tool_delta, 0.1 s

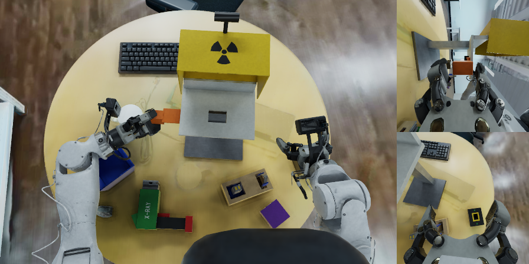R 285 834 283, -12 57 81, 99 -2 16, 120. L -130 853 344, 86 1 51, 1 -100 0, 61. Camera 1030, 0 94 33, 100 0 0

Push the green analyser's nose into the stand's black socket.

L501502499499500500501
